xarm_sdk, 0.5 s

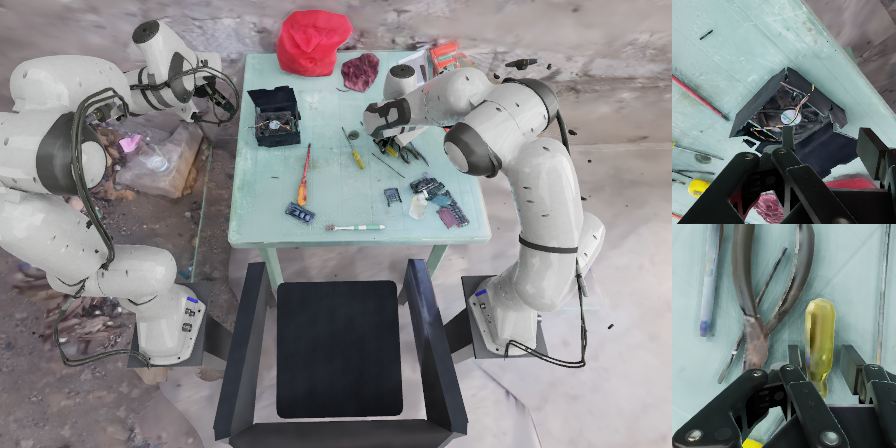R 550 -190 15, 1 0 -100, -63 77 0, 38. L 551 320 232, 24 -24 -94, 70 72 -1, 55. Camera -287 9 1135, 44 -1 -90, -2 -100 0
right.set_servo_cartesian([549.9, -189.6, 14.5, -180.0, 0.4, -140.8])
right.set_gripper_position(362)
left.set_servo_cartesian([551.0, 320.0, 232.0, -179.6, 20.0, 135.8])
left.set_gripper_position(527)

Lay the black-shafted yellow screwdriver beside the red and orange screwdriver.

right.set_servo_cartesian([550.9, -190.1, 13.8, -180.0, 0.4, -140.7])
right.set_gripper_position(0)
left.set_servo_cartesian([551.0, 320.1, 232.0, -179.6, 20.1, 135.7])
left.set_gripper_position(521)
